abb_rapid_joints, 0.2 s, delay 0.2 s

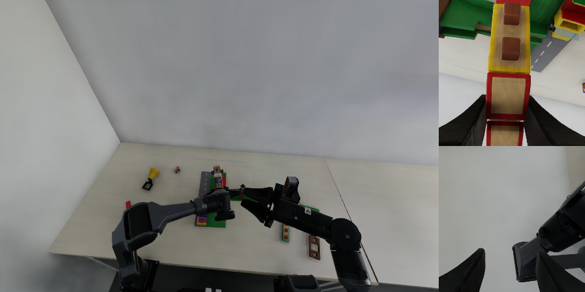R joints 5 47 -55 78 67 24, 144 -77 462, 32 94 -10, -16 -5 -99, 44. L joints -59 107 -79 43 58 81, 311 5 179, 66 3 -75, -20 97 -13, 31. Camera -93 -7 906, 69 4 -72, 10 -99 3
T_ROB_R: MoveAbsJ [5.4,46.7,-54.9,78.4,66.9,23.7], vmax, fine, tool0;
T_ROB_R: g_MoveTo 43.9;
T_ROB_L: MoveAbsJ [-58.9,107.3,-78.7,42.6,57.5,80.7], vmax, fine, tool0;
T_ROB_L: g_MoveTo 30.9;

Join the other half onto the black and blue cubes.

T_ROB_R: g_MoveTo 44.7;
T_ROB_L: MoveAbsJ [-61.3,109.8,-78.2,51.3,57.5,82.2], vmax, fine, tool0;
T_ROB_L: g_MoveTo 0.0;
